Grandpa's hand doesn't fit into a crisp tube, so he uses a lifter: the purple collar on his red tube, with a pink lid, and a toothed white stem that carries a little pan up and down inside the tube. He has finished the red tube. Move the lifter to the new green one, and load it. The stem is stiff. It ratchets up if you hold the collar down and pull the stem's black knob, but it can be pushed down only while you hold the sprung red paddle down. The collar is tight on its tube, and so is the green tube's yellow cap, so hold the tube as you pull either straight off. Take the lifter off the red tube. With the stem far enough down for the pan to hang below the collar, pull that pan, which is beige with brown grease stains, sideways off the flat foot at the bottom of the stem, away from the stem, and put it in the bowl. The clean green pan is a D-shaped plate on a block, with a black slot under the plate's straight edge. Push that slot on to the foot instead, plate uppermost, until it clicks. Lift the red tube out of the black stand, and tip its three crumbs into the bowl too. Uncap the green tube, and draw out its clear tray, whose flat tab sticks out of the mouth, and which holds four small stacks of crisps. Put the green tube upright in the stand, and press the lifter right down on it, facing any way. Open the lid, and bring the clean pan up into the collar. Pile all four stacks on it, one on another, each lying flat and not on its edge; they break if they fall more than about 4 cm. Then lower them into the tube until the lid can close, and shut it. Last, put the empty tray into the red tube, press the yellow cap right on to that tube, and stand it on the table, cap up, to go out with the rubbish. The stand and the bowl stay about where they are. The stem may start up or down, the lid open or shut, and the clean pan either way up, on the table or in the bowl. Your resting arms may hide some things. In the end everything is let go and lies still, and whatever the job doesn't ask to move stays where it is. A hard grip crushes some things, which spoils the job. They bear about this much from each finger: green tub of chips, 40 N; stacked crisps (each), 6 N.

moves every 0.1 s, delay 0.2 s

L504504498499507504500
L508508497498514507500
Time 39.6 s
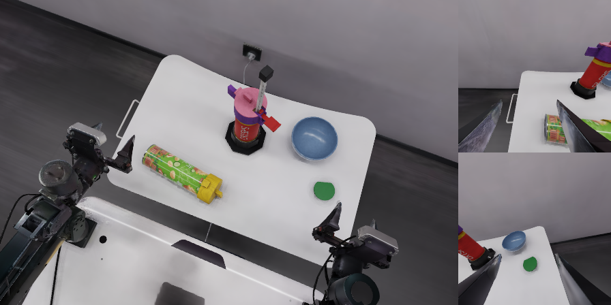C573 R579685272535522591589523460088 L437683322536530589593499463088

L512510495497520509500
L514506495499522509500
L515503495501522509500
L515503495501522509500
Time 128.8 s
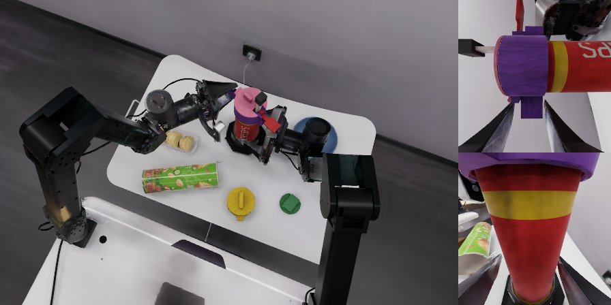C573 R513708337406506535535501594087 L509680344590498543501600501048

R502501502500502500460 L500501500500500500468
R501501501500501500460 L500500501500500500470
R501501501500500500460 L500500501500500500470
R501501501500500500460 L500500501500500500470
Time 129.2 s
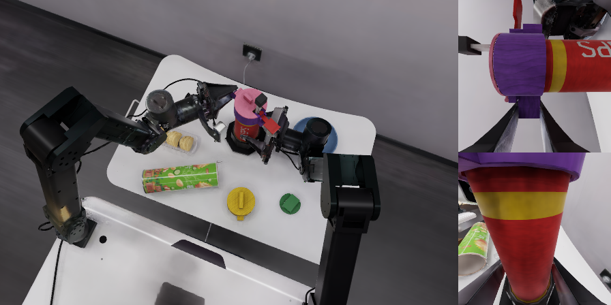C573 R514708338407506536537500593068 L510681344590499543500600501031

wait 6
R501503500499501500490 L500495500500500499490
R501506500498502500490 L500490500500500497490
R501506500 L500485501500500496490
R501507500497502500490 L500479501501500495490
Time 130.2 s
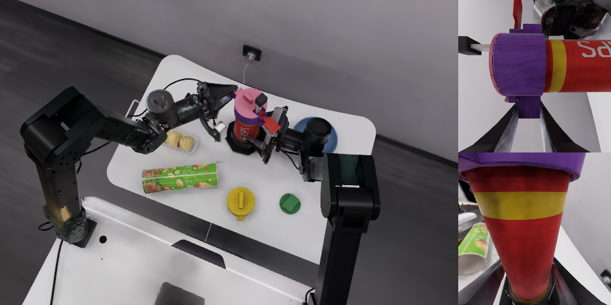C573 R514708338407506536536501593068 L510681344590499543500600501031

R501507500497502499490 L500476501501500495490
R501507500497502499490 L500473501502500495490
R501507500497502500490 L501471501503500494490
R501507500497502500490 L501471501503500494490
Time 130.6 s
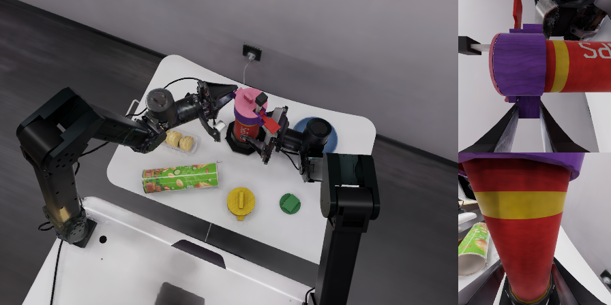C573 R514708338407506536536500593068 L510680344591501542499600499031

R501507500497502500490 L500472501503500495490
R501507500497502499490 L500473501503500495490
R501505500497501499490 L500475501503500496490
R501504500 L500479501502499498490
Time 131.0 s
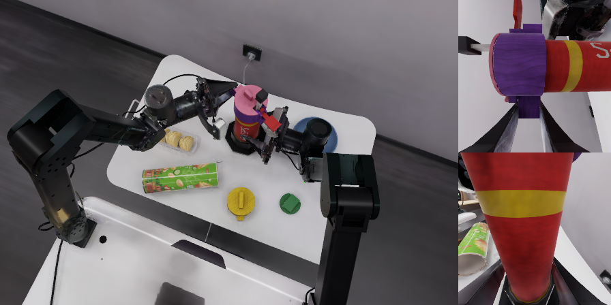C573 R514708338407505536536500593068 L510676344591501542500600499031

R500502500499501500490 L500486500
R500501500 L500488499500500501490
L500474499
L500461499
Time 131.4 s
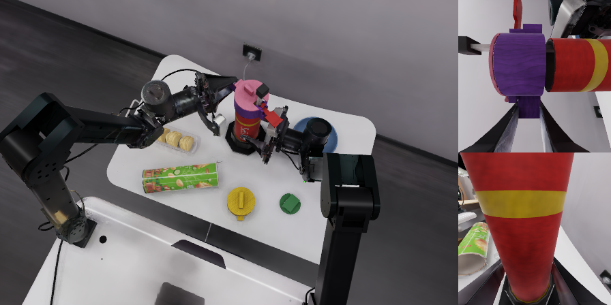C573 R514708338407506536536500593068 L510672344590500543500600500031

L500455500
L500461500
L500473499
L500478499
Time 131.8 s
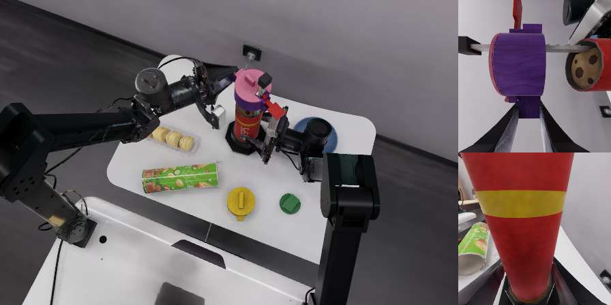C573 R514708338407506537537500593068 L510659344591500542500600500031

L500479499
L500478499
L499479499
L500483499
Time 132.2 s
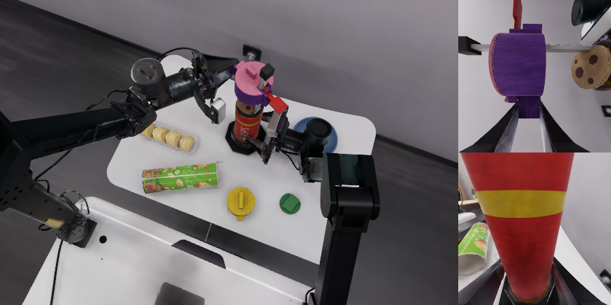C573 R514708338407506537537500593068 L510653344591501542499600500031

L500484500
L500487499
R500497500 L499489499
R500495500 L500490499
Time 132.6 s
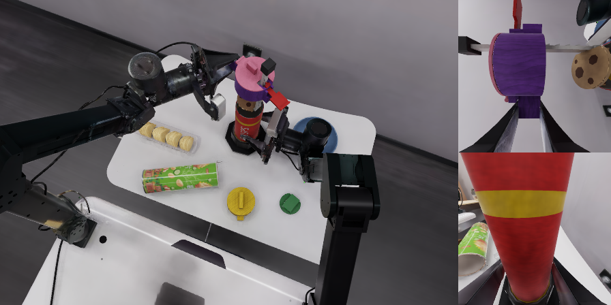C573 R514708338407506537537500593068 L510649344591501542499600499031

R500492500 L500491499
R500492499 L500490499
R500493499 L500490499
R500493499503498500490 L500491499
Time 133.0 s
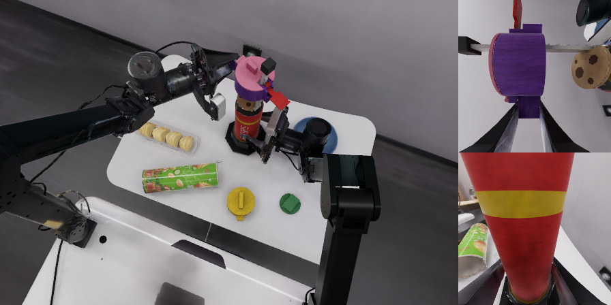C573 R514708339408507538539502592068 L510649344591502542499600499031

R500493499503498500490 L500491499
R500493499503498500490 L500490499
R500493499503498501490 L500490499
R500493499503498501490 L499490499
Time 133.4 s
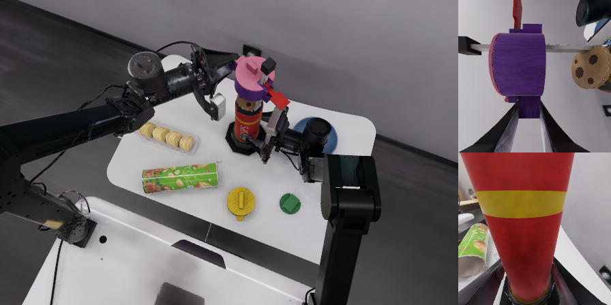C573 R514708338408507538539503592068 L510649344591502542499600499031

R500493499503498501490 L499491499
R500493499503498500490 L500491500
R500493499503498500490 L500491500
R500493499503498501490 L500491500
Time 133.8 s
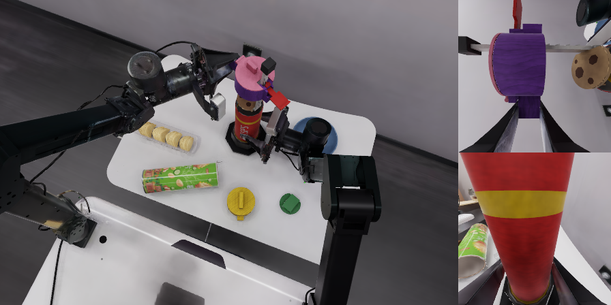C573 R514708338408507539539503592068 L510649344591502542499600499031

R500493499503498501490 L500491500
R500493499503498501490 L500491500
R500493499503497501490 L499492499
R500493499503497501490 L500492499
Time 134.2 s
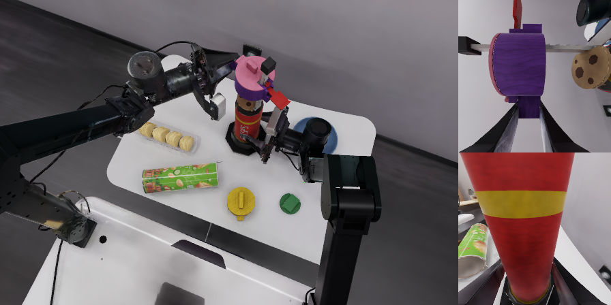C573 R514708338408508539539503592068 L510649344591501542499600499031

R500493499503497500490 L500492500
R500493499503498500490 L500492499
R500493499503498501490 L499492499
R500493499503498501490 L499492499
R500493499503498501490 L500492499
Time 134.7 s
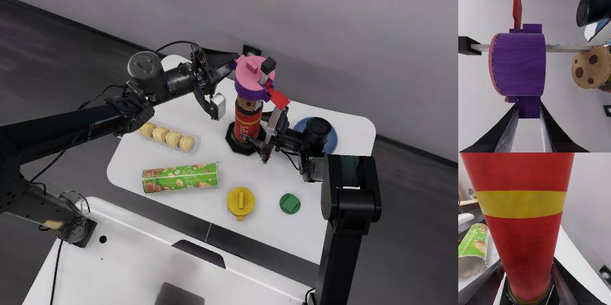C573 R514708338408508538539503592068 L510649344591501542499600499031

R500493499503498501490 L500492499
R500493499503498501490 L498484501496500497490
R500493499503497501490 L497475502490500496490
R500493499503497500490 L496480503484501494490
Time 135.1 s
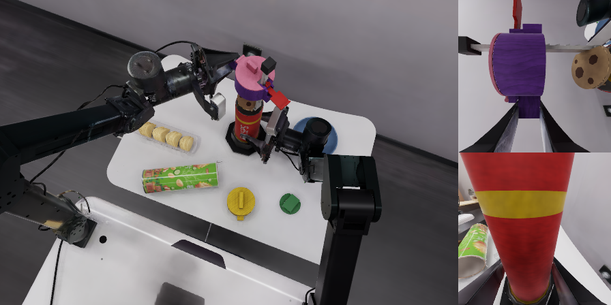C573 R514708339408508539539503592068 L510649344591502542499600498031

R500493499504497500490 L495491504480502493490
R500494498504498501490 L496502504477502493490
R500493499503498501490 L497501503477503493490
R500493499503498501490 L497501503478503493490
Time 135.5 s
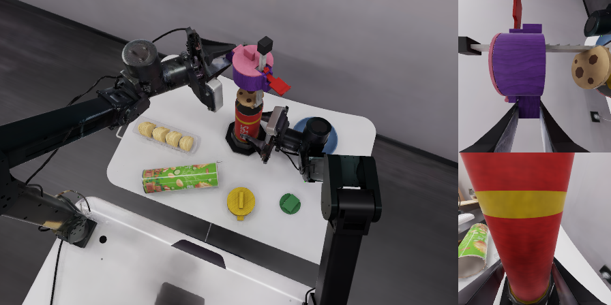C573 R514708338408508538539503592068 L508644346591505542504598479031

R500494499503498501490 L497500503478503493490
R500479499503498501490 L497501503478502493490
R500465499503498500490 L497500503478502493490
R499455499504497500490 L497500503478503493490
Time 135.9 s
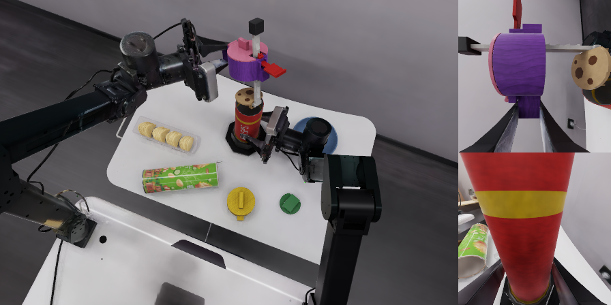C573 R514708338408508539539503592068 L507646348592510538510587453031

R499454499504497501490 L497500503478503493490
R507462500507498498490 L497501503478503493490
R515467501511499494490 L497501503478503493490
R527479502516501490490 L497500502478503493490
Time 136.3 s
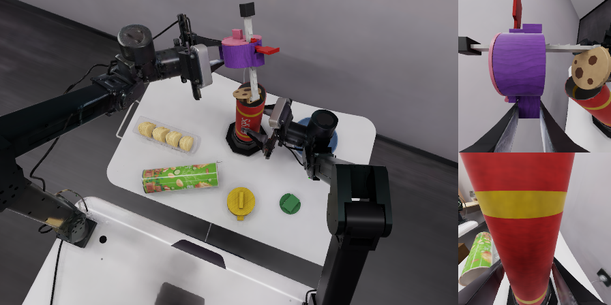C573 R514695338408508538539503592068 L505648350593514534515570430031

R535489503520502487490 L497500502478503493490
R537494502522501486490 L498500502478503493490
R536491502523501485490 L497500503478503494490
R534488501524500485490 L497500503478503494490
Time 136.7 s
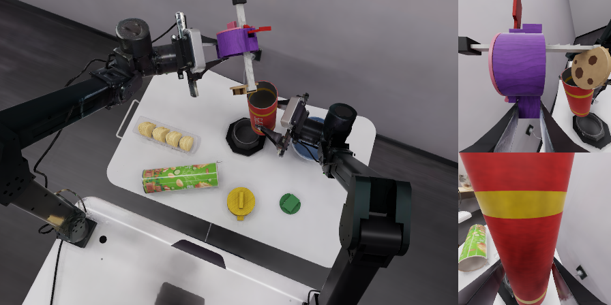C573 R525692339411514543542486590068 L503649352595516528518547414031

R534487500524500485490 L497500503478503493490
R535487501523501485490 L497501502478503493490
R535487501523501485490 L497499502479503493490
R536488503523501485490 L497497503480503493490
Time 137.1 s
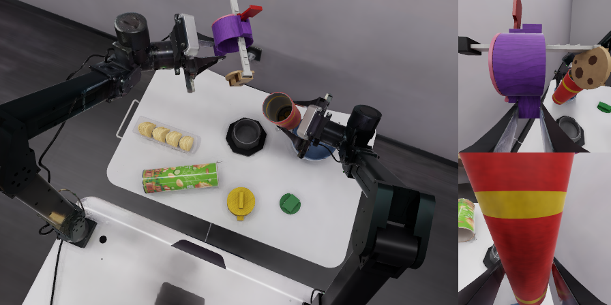C573 R539691339416520550540459582068 L502652355596517522519519404031

R537489504523502485490 L497497503480503493490
R537490506523502485490 L497498503480503493490
R537492508523502484490 L497498502480503493490
R537495511523502484490 L499495500488503495490
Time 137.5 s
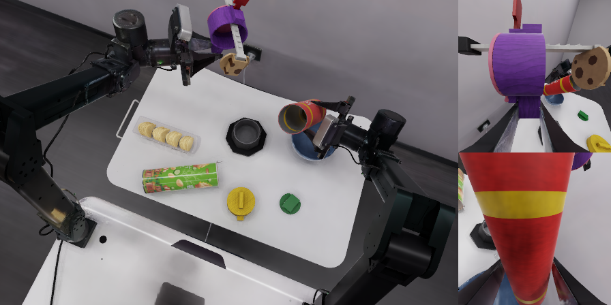C573 R553690339422522558533436569068 L500654358597516516518490402031

R537500512522502484490 L500493499496502497490
R524497510516500489490 L501491498501502498490
R522498512516500490490 L501493498502502498490
R526501515517501488490 L501493498502501498490
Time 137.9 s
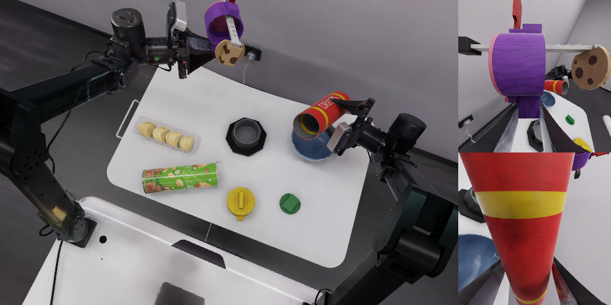C573 R567691342429523566523418553068 L499655359598514513517474405031

R524500512516501490490 L501494498
R526501514516501489490 L500494499
R528503518517501488490 L501495499
R526505517516501489490 L501495499
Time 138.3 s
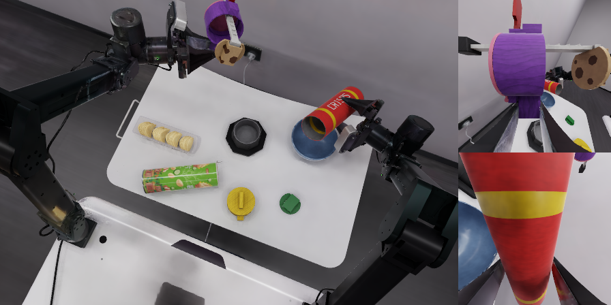C573 R576695346433521571515410541068 L499654359598513513516474405031

R527504519518501487490 L500495499
R529504522520500484490 L500495499
R519499515515500488490 L501495498
R507488506514498488490 L501495498
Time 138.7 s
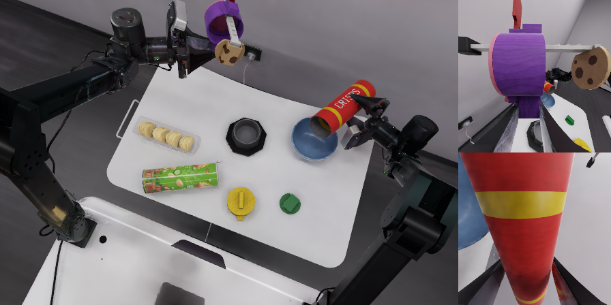C573 R585701352437518576504403526068 L499654359598513513516474405031

R500479504516496485490 L501495499
R497475504517496482490 L501494499
R496471503517495481490 L500495499
R496471502517496482490 L501495499
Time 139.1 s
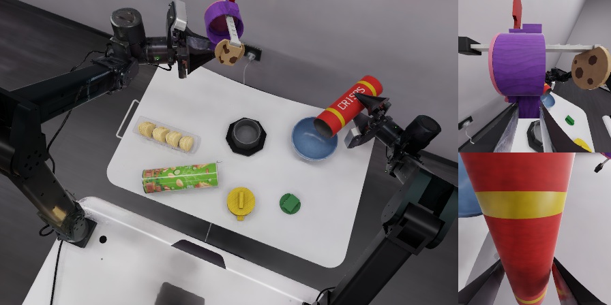C573 R588702354440517578490401514068 L499654359598513513516474405031

R495475501517496482490 L501495499
R494475501517496482490 L500495499
R493473500517496482490 L500495499
R492473499517496482490 L501495499
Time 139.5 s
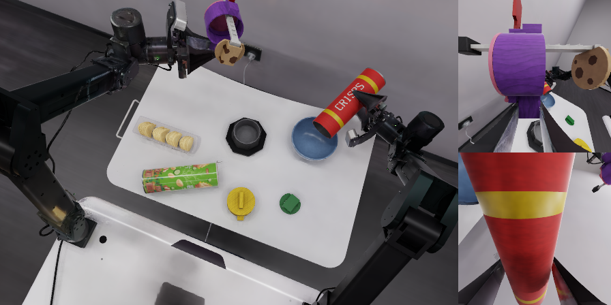C573 R586696353440517578471404498068 L499654359598513513516474405031

R491474498516496482490 L501495498
R491476498516496483490 L500495499
R492477499514496485490 L501495499
R494479499513497487490 L501495499
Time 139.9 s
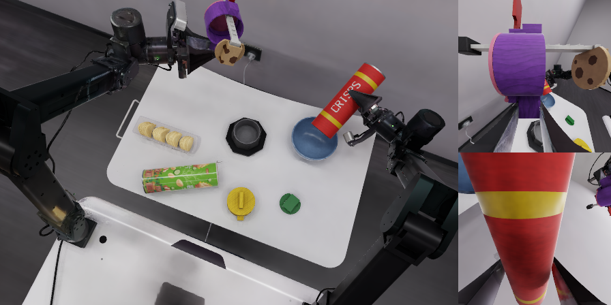C573 R582691352440517578454413484068 L499654359598513513516474405031

R497482500510498491490 L500495499
R497483500509498492490 L501495499
R496482500510498492490 L501495498
R495480500511497491490 L500495499
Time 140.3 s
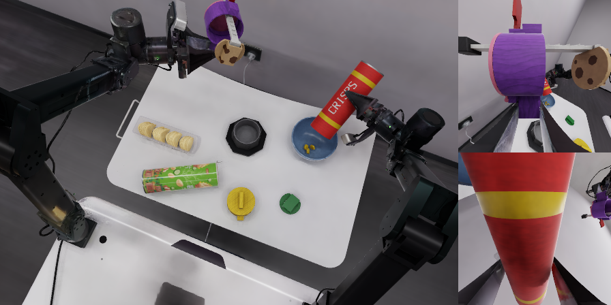C573 R580689351440517578445420476068 L499654359598513513516474405031

R495480500511497490490 L500495499
R497482500510498492490 L501495498
R498485501507498495490 L501495498
R499487502506498496490 L501495499
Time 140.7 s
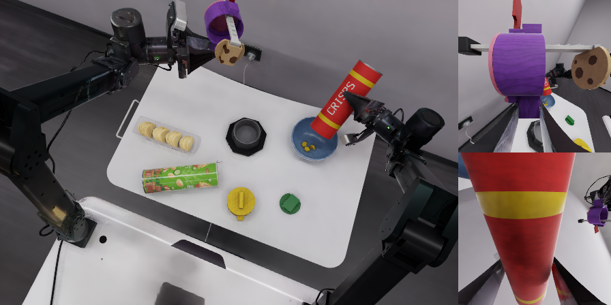C573 R578687350440517578440426470068 L499654359598513513516474405031

R500487502505499497490 L500495499
R500486502505499497490 L500495499
R500486502505499497490 L501495499
R500486502506498497490 L501495498
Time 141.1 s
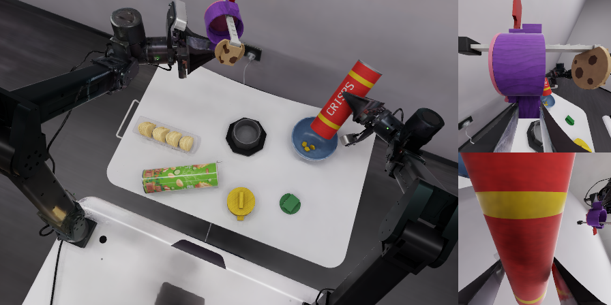C573 R578687350440517578438428469068 L499654359598513513516474405031

R500486502506498497490 L500495499
R499486502506498497490 L501495499
R499486502505498498490 L501495499
R499486502505498498490 L501495499
R500486502505498498490 L500495499
R499486501505498498490 L500495499
R499487501506498498490 L501495498
